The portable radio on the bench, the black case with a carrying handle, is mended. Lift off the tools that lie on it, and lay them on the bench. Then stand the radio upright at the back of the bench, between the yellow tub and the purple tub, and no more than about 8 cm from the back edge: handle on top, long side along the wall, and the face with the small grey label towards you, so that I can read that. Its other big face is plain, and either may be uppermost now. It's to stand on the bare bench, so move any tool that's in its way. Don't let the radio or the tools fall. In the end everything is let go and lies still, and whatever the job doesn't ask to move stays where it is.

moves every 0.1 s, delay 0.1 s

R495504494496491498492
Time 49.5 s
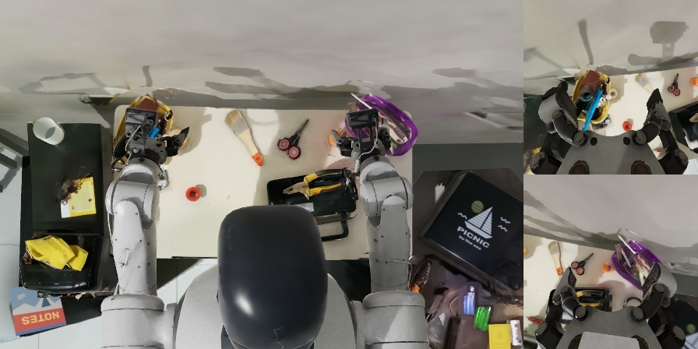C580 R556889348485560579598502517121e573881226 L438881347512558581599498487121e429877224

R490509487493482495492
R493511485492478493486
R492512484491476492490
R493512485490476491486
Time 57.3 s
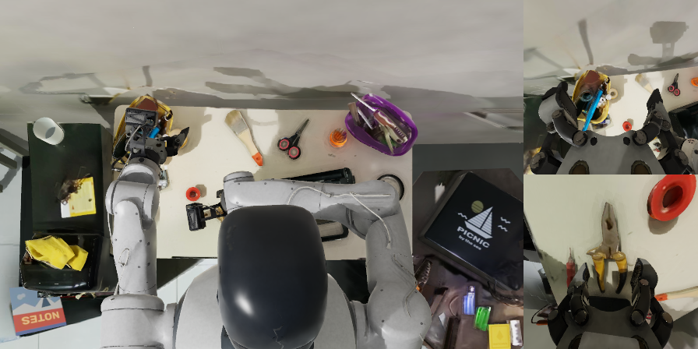C580 R475940301483598497481500598077e560852290 L438881347512558581599498487121e429877224

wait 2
R500482500
R500463500
R505453510501497500500
R512453517501494500500
R527470533502489499506
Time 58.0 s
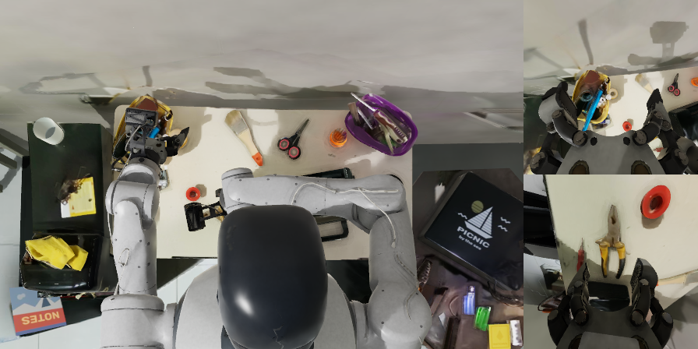C580 R477927301484599495477501597077e563848293 L438881347512558581599498487121e429877224

R538487544503484498506
R548497552503483496508
R549499553503482496505
R550500553503482496506
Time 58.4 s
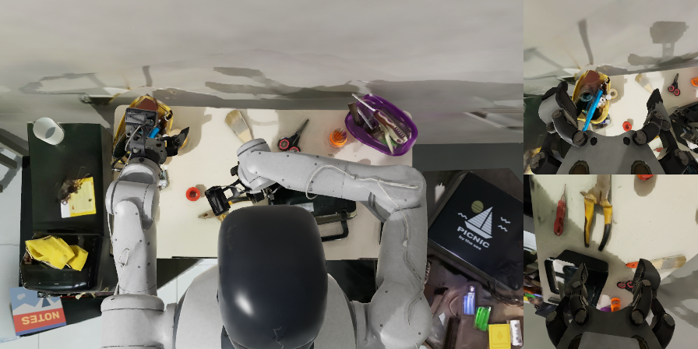C580 R491921317488599494453499588085e571839297 L438881347512558581599498487121e429877224

R550500551502482496500e510461511
R548500549502484497507e497437518
R551497553504483495505
R543500544504485495500e482454510
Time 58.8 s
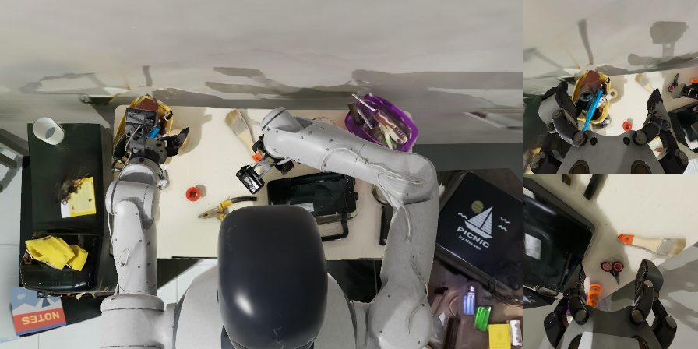C580 R507922334491599494432499574092e573826301 L438881347512558581599498487121e429877224

R536504534503488495500e483474506
R521507519502495496500
R506511505
R499508500
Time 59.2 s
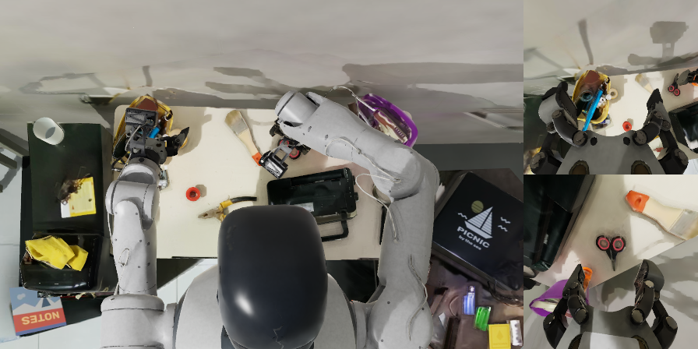C580 R518924345497600497423500564093e569816303 L438881347512558581599498487121e429877224

R500504499e493497501
Re495495501
R502499502
hold
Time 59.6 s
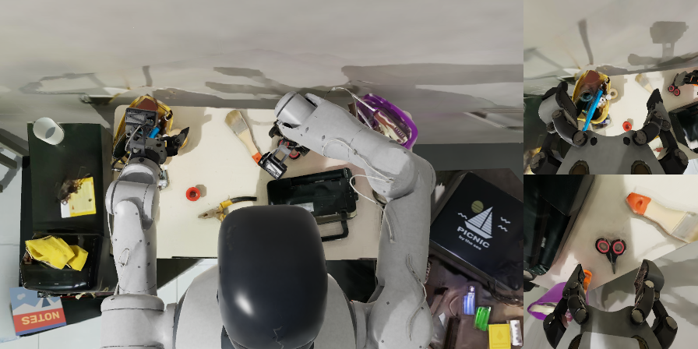C580 R517926344497600496423500564093e567816303 L438881347512558581599498487121e429877224

hold
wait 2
R501514501500502500500
R501529501500504500500
R501535497
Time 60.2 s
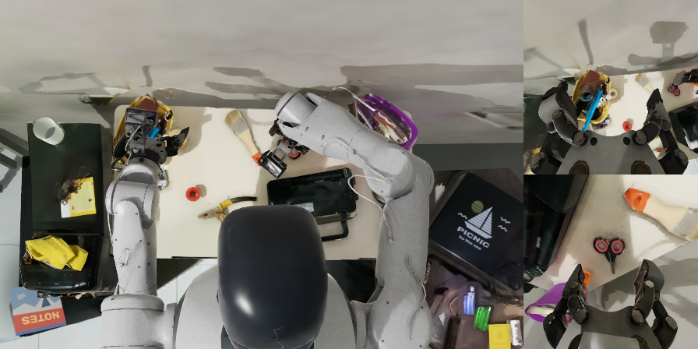C580 R518929346496600497425499566093e566818303 L438881347512558581599498487121e429877224

R500531497e481515499
R500521498e482507499
R502513500
R501507500500500499460
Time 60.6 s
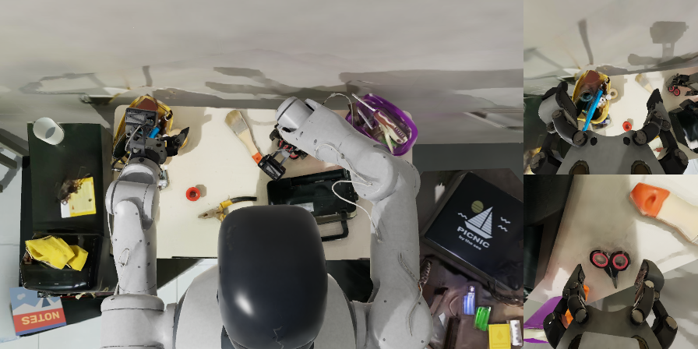C580 R518939345496600496426500567093e560823303 L438881347512558581599498487121e429877224

R500503499499500500460
R499501499499500500460
R500501500500500500460
R500501499500500500460
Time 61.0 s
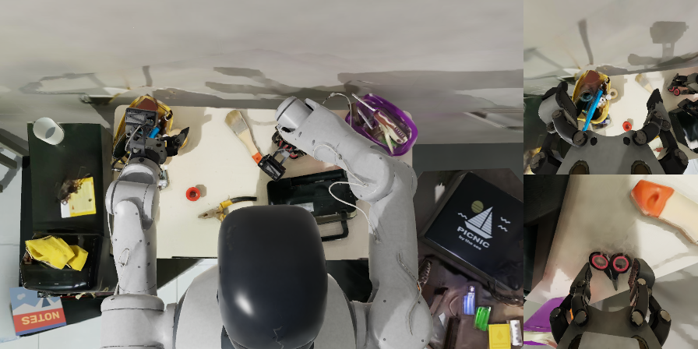C580 R518940345497600496426500567069e559824302 L438881347512558581599498487121e429877224

R501501499500500500460
R501488499
R501474499
R500471502
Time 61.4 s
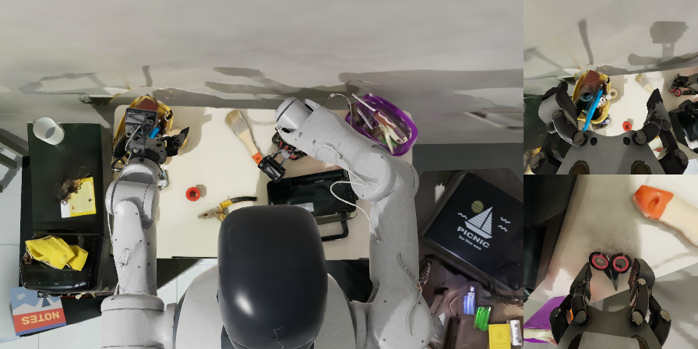C580 R518938344497600495425501567069e560822303 L438881347512558581599498487121e429877224

R500475503e499473503
R500483501e494477502
R502487502
R500494500
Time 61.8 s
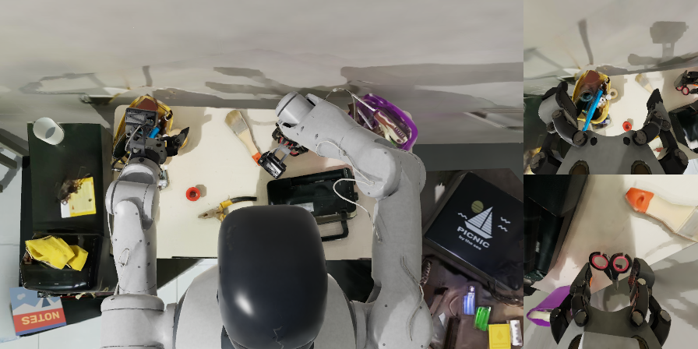C580 R518929345496600496426500567069e561813304 L438881347512558581599498487121e429877224

hold
hold
hold
R498483499500499500490
R496466497500498500490
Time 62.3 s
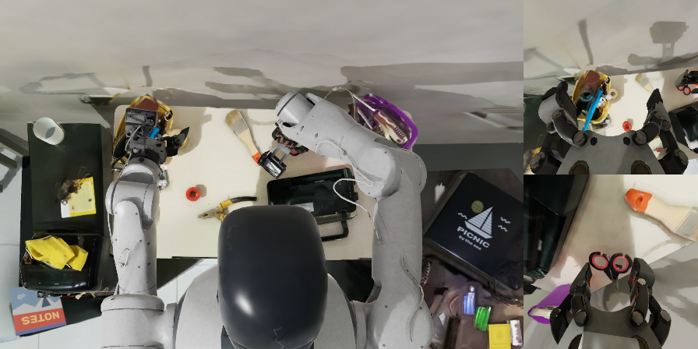C580 R518927344497600495425501566069e560811304 L438881347512558581599498487121e429877224

R476471489501487501490
R458485478501476501490e470480498
R445496466499470500490e456487496
R446498467500469499490
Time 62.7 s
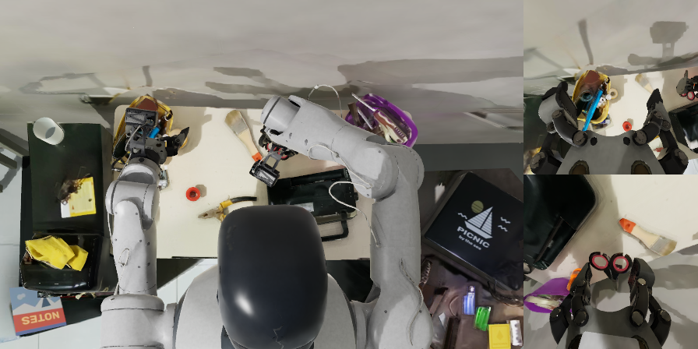C580 R507918338497600495412500548069e555803303 L438881347512558581599498487121e429877224

R445500467500470500490
R444500467500469500490
R450506471500473500490
R457513474500478500490
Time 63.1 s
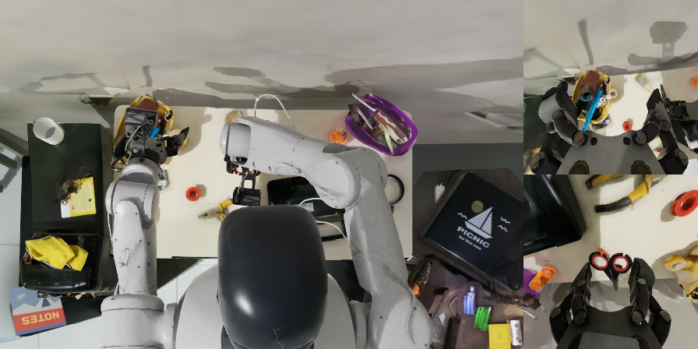C580 R483919324500600495400500502069e537805300 L438881347512558581599498487121e429877224

R477530484500488500490
R490543492500496500490e493543497
R500543497e500544499
R498537495
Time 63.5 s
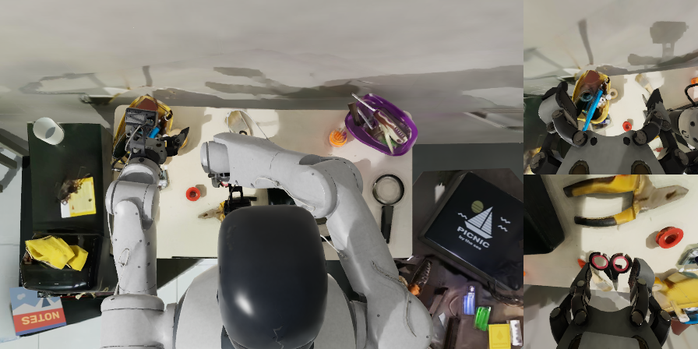C580 R477930321502600496400501490068e530813297 L438881347512558581599498487121e429877224

R499525497
R500517498
R499508498499500500520
R499503499499500500520e504507500
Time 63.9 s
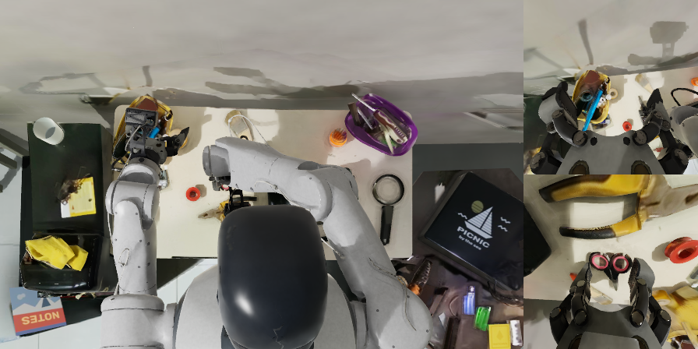C580 R477940321501600495400501491069e529823296 L438881347512558581599498487121e429877224

R499501500500500500517e504504501
R499501498
hold
hold
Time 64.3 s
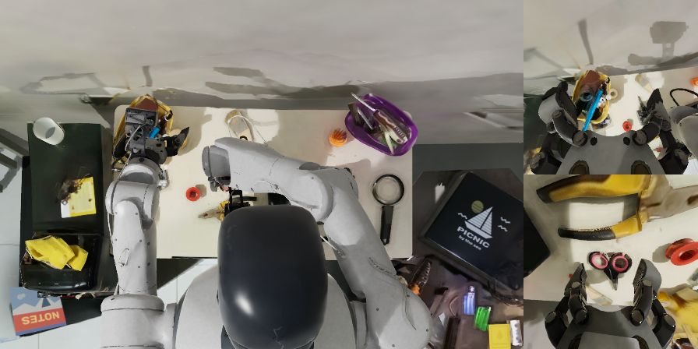C580 R477940321501600495400501491087e530824296 L438881347512558581599498487121e429877224

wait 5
R500482500
R500464500
R506461519503492502492
R514467534505485502492
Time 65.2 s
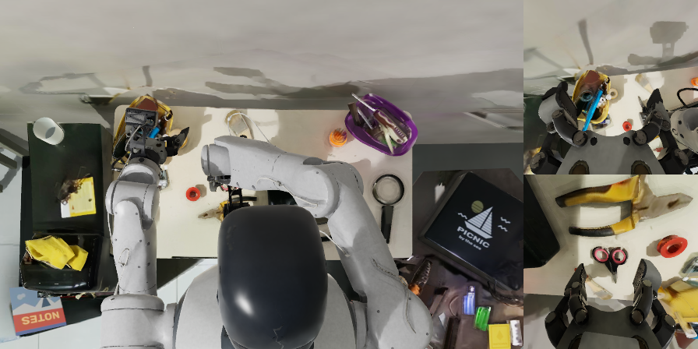C580 R477930321499600495401499487085e532817298 L438881347512558581599498487121e429877224

R525482548507481501480
R528493554509478501485e518497506
R526499544507483500485e518505506
R517500529503490502492
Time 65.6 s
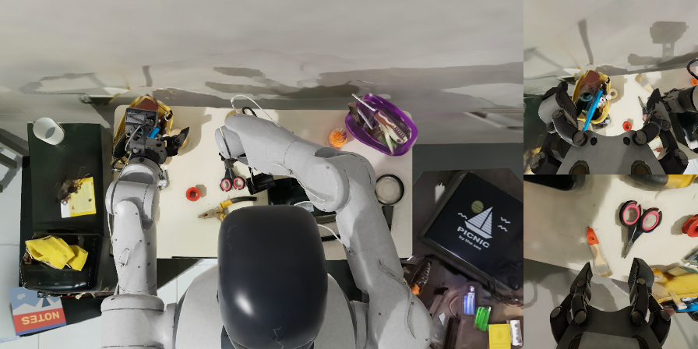C580 R485925339498600505408500461066e536811300 L438881347512558581599498487121e429877224

R510500518502493501492
R510500514502495500495
R505500507501497500500
R503500503
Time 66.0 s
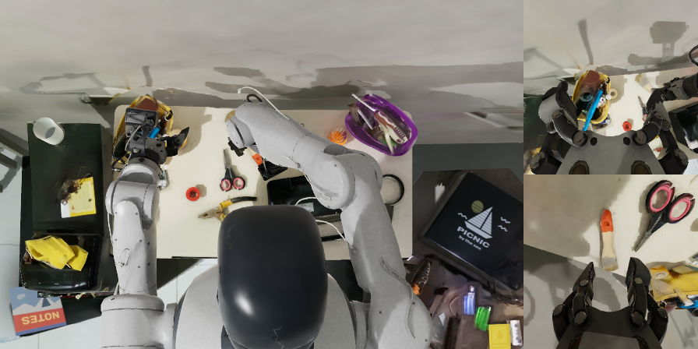C580 R489925346495600508413499452056e539812301 L438881347512558581599498487121e429877224

hold
hold
hold
hold
hold
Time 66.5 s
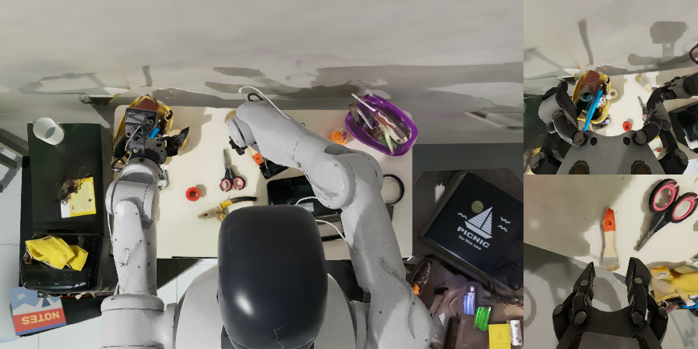C580 R489925346496600508413500452056e539813301 L438881347512558581599498487121e429877224

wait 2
R500516500
R500531500
R500535497
R499530497
R499521499
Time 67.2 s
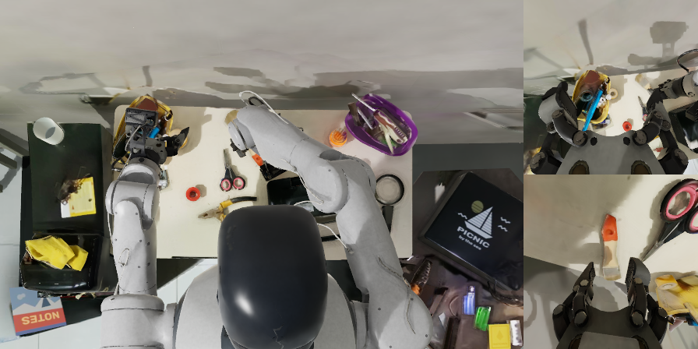C580 R489935346496600508413500451056e537821299 L438881347512558581599498487121e429877224

R500515499e501520496
R500508499500500500460e503512498
R499503498499501501460
R499500499500501500460
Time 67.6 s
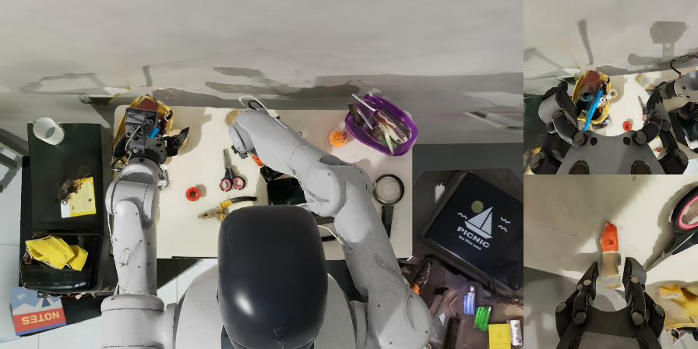C580 R489940346496600508413501451038e537827298 L438881347512558581599498487121e429877224

R499500500500501500469
R499500499500500501469
R499500499500500501469
R499487500
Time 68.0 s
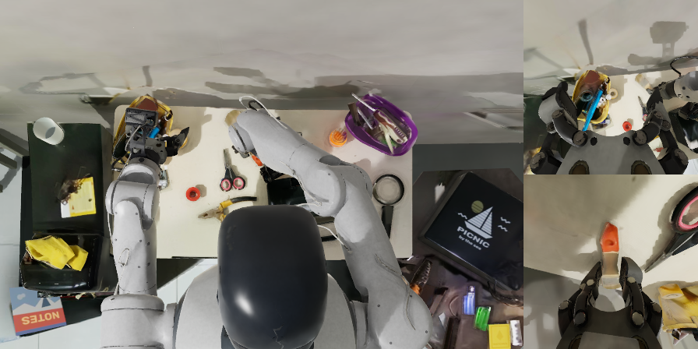C580 R490940346496600508413501451032e537826298 L438881347512558581599498487121e429877224

R499473501
R499470503
R500475503
R500483501e510491504
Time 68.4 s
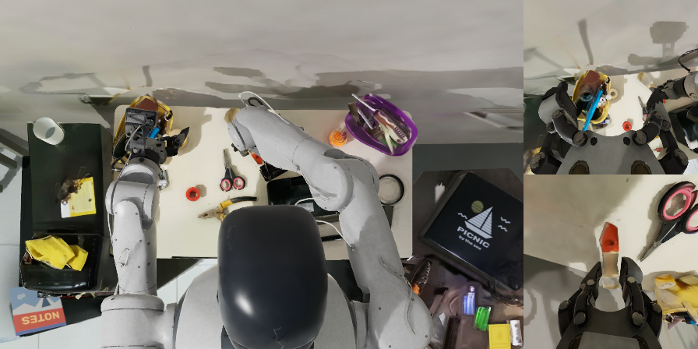C580 R489932346496600508413501451032e539820300 L438881347512558581599498487121e429877224

R499487501e509496503
R499494499
R499497500
hold
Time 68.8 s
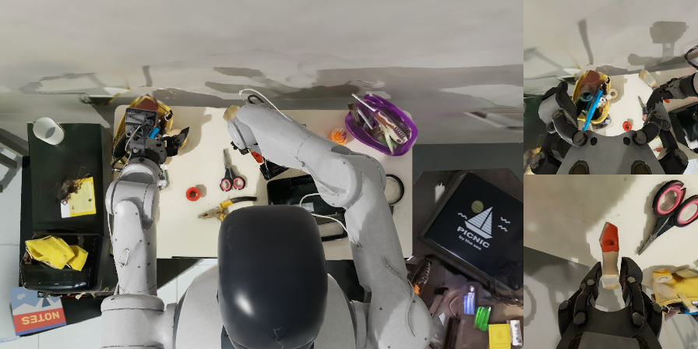C580 R489928346496600508413500451032e542817301 L438881347512558581599498487121e429877224

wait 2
R501500499500512500490
R503500497499523500490
R502501495499527501490
R502501495500528501490
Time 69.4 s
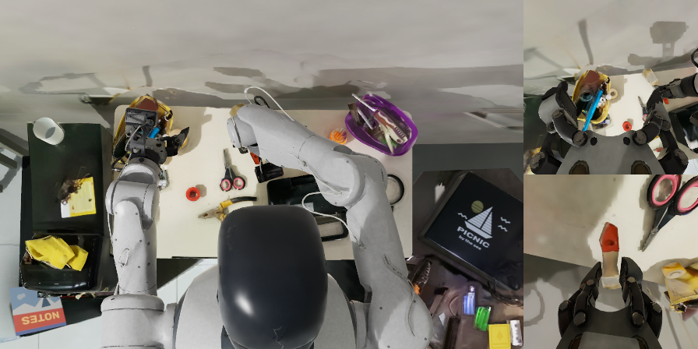C580 R491928346498600509404501472032e544818301 L438881347512558581599498487121e429877224

R502501494500528501490
R502502493499528501490
R502502494499528501490
R502502494499529501490
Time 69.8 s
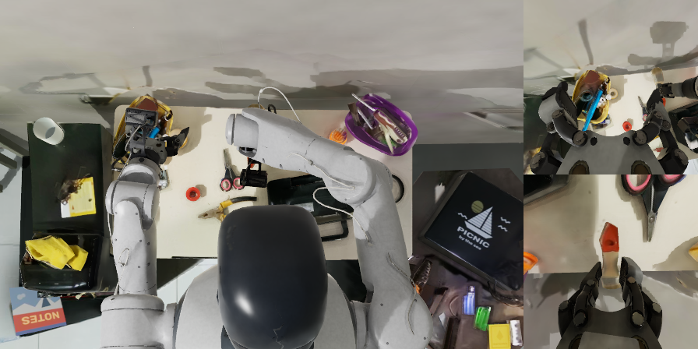C580 R492927344503599510402501519032e547822302 L438881347512558581599498487121e429877224

R501502493499529501490
R505500497501529499490
R506499498501530499490
R505500495500529499490
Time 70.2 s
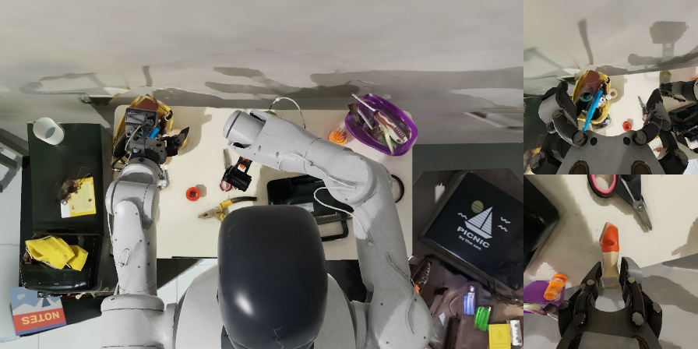C580 R493928342505600508419500558032e547823302 L438881347512558581599498487121e429877224

R504502494499529500490e497498500
R503502495499529501490e495496500
R506499500501527498490
R505500497501528499490
